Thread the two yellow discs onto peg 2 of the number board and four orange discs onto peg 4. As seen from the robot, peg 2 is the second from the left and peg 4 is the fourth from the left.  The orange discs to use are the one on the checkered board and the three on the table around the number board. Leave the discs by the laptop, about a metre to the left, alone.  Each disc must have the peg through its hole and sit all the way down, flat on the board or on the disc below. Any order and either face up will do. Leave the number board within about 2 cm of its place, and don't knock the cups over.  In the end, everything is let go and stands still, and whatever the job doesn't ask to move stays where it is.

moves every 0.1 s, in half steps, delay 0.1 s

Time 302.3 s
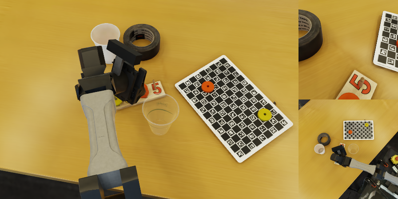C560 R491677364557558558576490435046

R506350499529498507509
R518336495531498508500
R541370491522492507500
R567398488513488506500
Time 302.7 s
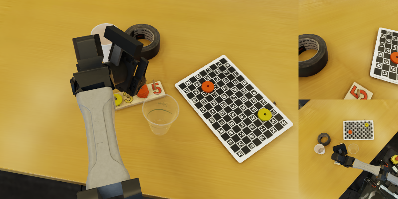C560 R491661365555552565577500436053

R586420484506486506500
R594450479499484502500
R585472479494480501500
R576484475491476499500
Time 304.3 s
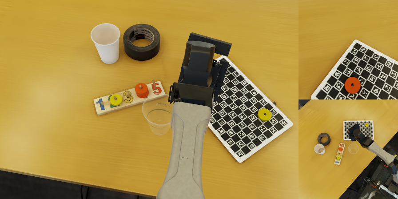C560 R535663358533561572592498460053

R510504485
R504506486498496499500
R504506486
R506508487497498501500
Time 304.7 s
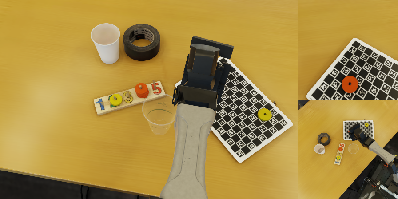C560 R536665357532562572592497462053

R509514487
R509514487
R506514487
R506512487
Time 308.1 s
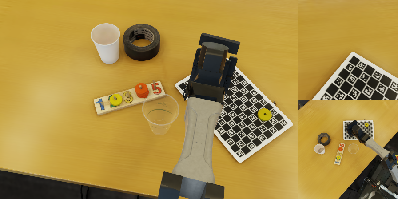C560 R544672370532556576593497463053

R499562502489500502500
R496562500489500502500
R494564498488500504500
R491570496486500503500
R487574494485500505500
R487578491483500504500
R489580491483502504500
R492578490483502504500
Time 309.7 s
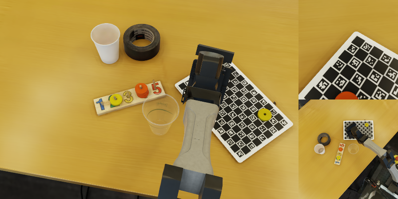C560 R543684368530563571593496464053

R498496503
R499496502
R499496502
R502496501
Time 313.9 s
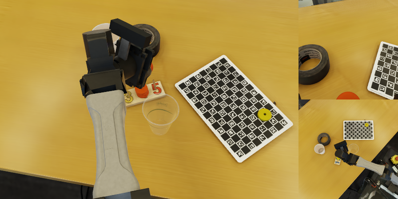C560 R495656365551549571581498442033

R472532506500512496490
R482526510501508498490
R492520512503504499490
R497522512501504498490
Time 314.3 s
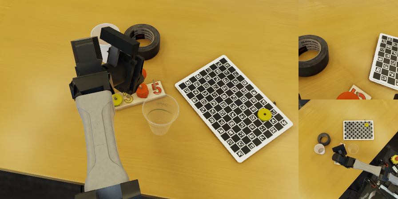C560 R491662364556550567579494439033

R497524512
R496530509498502499490
R496528507497500501490
R495524504497500501490
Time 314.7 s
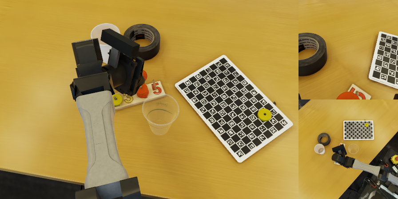C560 R492664365557550565578493438033

R496528502
R497534501494500498490
R498536499494500498490
R497532501
R498532499
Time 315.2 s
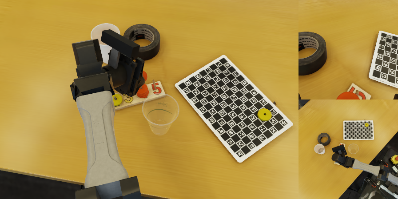C560 R492665364557550565578493438033

R497530501
R497528501
R496524502
R496524502
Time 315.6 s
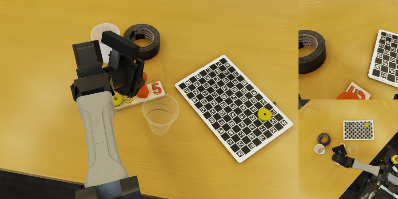C560 R492666364557550565578492438033

R496524502
R496518502
R497510501
hold
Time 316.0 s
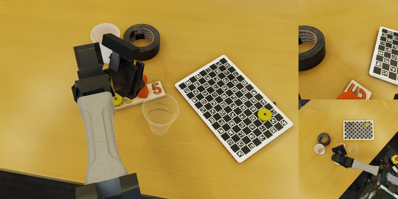C560 R492669364557551564578490438033

hold
R498496499
hold
hold
R500496500
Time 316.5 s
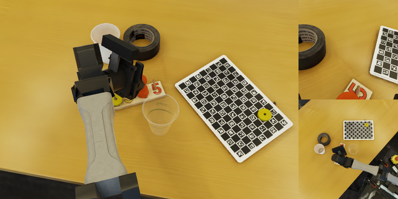C560 R492670364557551564578490438033

R500494500
R500496500
R500496500
R500496500
R500496500
R500496500
R500496500
R500496500
R500496500
R500496500
R500502500
R499508502498500499490
R498512499
R497514501
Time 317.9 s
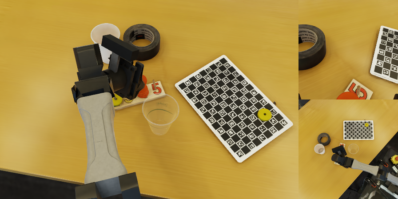C560 R491670364557551564578491438033

R497520501496500500490
R498522499
R500522500
R500522500494500498490
R500522500494500498490
R500522500
R499520502
R499518502
R499514502
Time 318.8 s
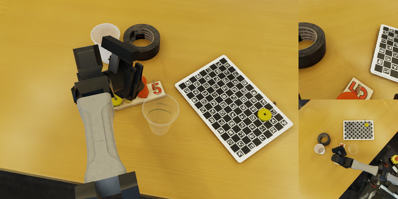C560 R491671364558552563578489438033

R498504503
R500492504
R498486506
R500490504
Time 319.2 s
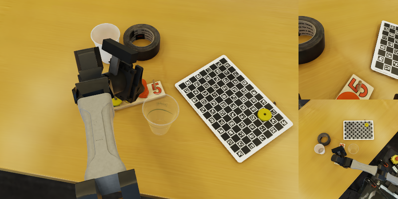C560 R491674364558553562578488438033

R499494502
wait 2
R501504498
R500506496
R500508496
R500508496
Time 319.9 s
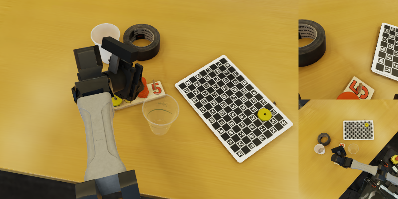C560 R491672365558552563578489438033

R502508494
R502508494
R502508494
R502508494
R502506494
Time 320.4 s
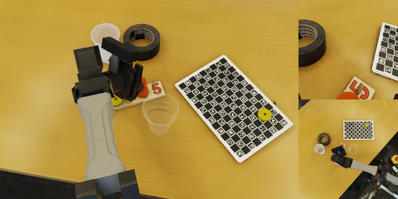C560 R491673364558552563578489438033

hold
R500494500
R500490500
R500490500
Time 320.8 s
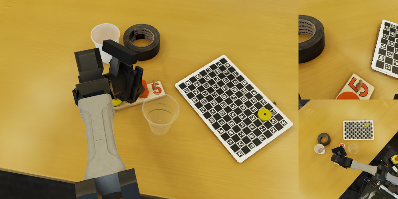C560 R491675364558553562578488438033

R499490502
R500490500
R500490500
R500490500
R500490500
R500490500
R500490500
R500490500
R500492500
R500492500
R500494500
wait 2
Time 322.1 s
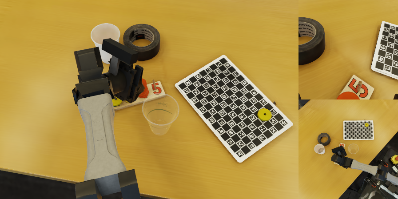C560 R491674364558552563578489438033

hold
hold
R499502502
R499502502502502504490
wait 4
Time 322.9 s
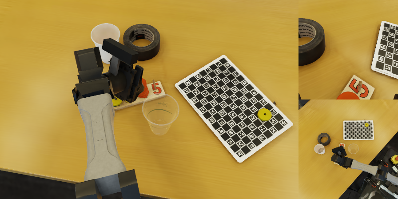C560 R491674364558552563577490437033

R499506502
R499510502497500501490
R500514500
R499516502
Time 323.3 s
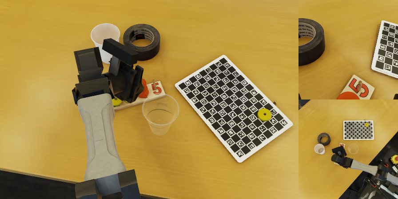C560 R491674364558553562577490437033

R498518503
R498520503496500500490
R499520502
R498520503
R497518508
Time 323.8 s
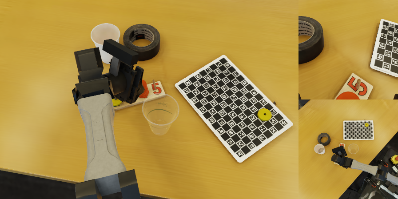C560 R491674363558553562577489437033

R497518508
R498518506
R498522506
R499526502
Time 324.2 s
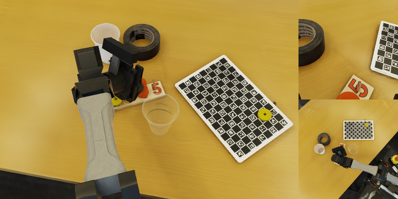C560 R491673364558553562577490437033

R500524500
R500518500
R500508500
hold
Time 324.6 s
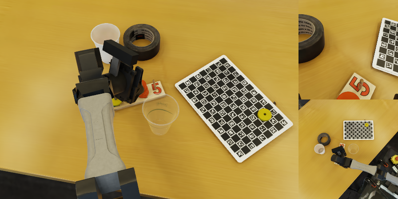C560 R491676364558554561577489437033

hold
hold
R500500500500500500514
R500500500500500500514
R500500500500500500513
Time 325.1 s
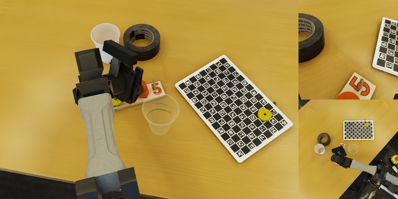C560 R491676364558554561577489437040

hold
hold
hold
hold
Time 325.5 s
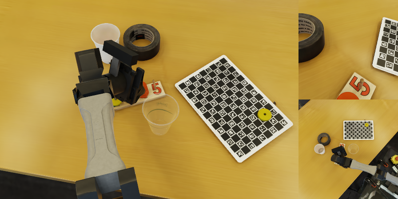C560 R491676364558554561577489437046

R500476500506500502500
R497452501511500502500
R496414500517500504500
R495376497525500506500
R522342495528498508509
R524352496528498508509
R545348493525496509500
R576392489513496506500
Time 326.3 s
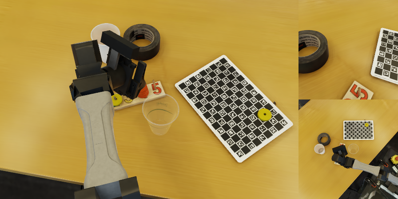C560 R491663364555551566578496438055

R599430487501494503500
R607452485496494500500
R572464484496492500500
R562472481496488500500
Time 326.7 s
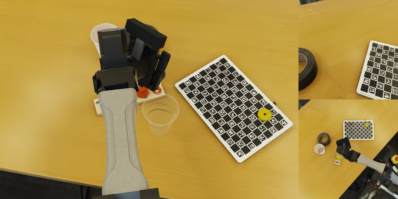C560 R506656364554552566578499437054

R565476477494486501500
R573476475493484500500
R566470478496490500500
R570472476497490498500
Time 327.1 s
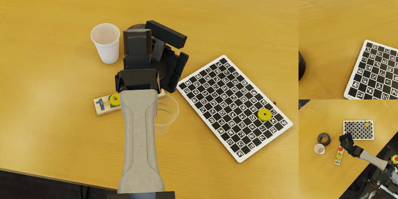C560 R515659363550556566581496441054

R568474472496488500500
R574480469494486498500
R561474472498490499500
R565476468498488499500
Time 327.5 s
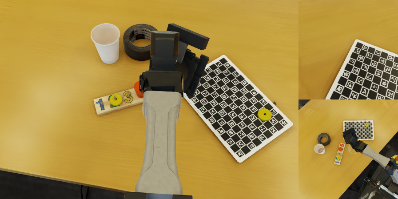C560 R527661361547560564583494445054

R565476466498486499500
R573478464496484500500
R558474468498488499500
R560478465498488499500
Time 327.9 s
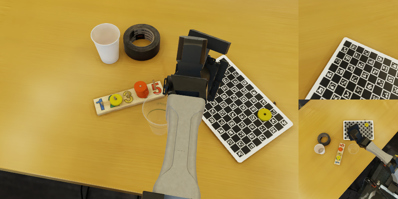C560 R538663357544564564585493448054

R559484460498486499500
R566486457498484499500
R554476464501488498500
R558474461501488498500
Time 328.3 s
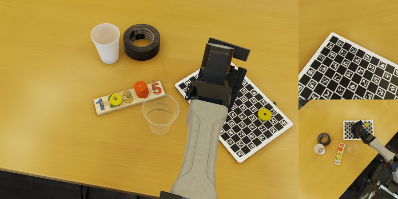C560 R548667353540567563587493452054

R558476458501486498500
R564482453501482498500
R552478460502486497500
R552480455502486497500
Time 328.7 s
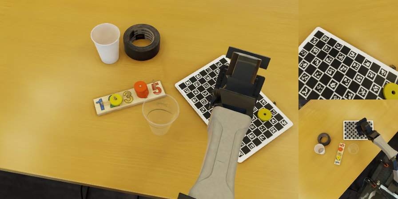C560 R558670348536570563590493456054

R552480452504486498500
R553484451503484499500
R546478458504488498500
R540478459504488498500
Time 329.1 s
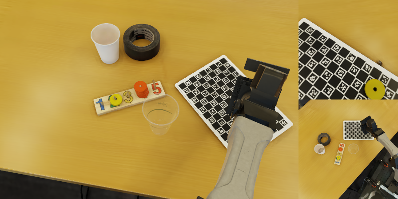C560 R567672342531571563592495461054

R528484463504488498500
R524486466504488498500
R526482467504490498500
R524476470505492496500
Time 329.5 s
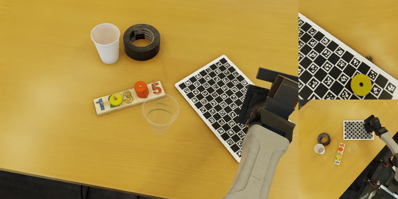C560 R572675337527572564593497464054

R519480474503494495500
R512484477503494495500
R511484479502496497500
R512486477
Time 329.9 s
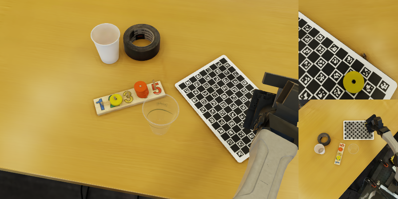C560 R575676335525572565594497467054

R515488476502498497500
R514492478
R510490480
R506486483
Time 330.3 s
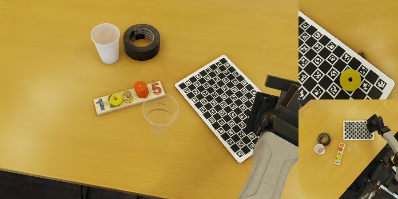C560 R576677334524572565595497468054

R505486484
R505484484
R505484484
R506480487
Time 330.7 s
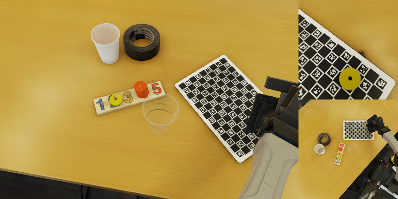C560 R576678333524573565595497468054

R506474494
R504474498
R500486500
hold
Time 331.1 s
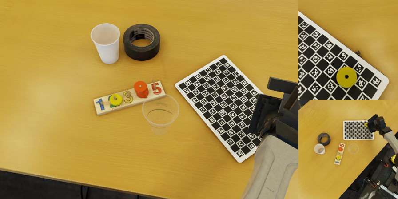C560 R577675332525571566595496468054

R498510499
R498510499
R500508500
R500508500
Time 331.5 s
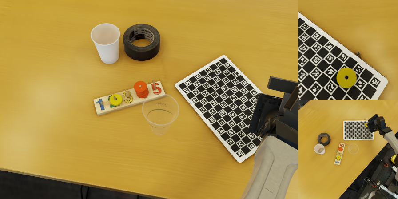C560 R577674332525571566595496468054

R500508500
R500508500
R500506500
R500506500
R500506500
R500506500
R500506500
R500506500
R500506500
R500506500
R500506500
R503504521500498500500
R505502544503498499500
R512502567507498497500
R513500572508500495500
R506498568508500495500
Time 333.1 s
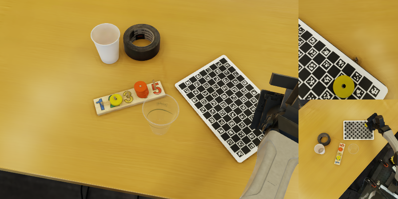C560 R580676337526570567595496468054

R499508554
R498516539501502498500
R501516529
R502514515498504499500
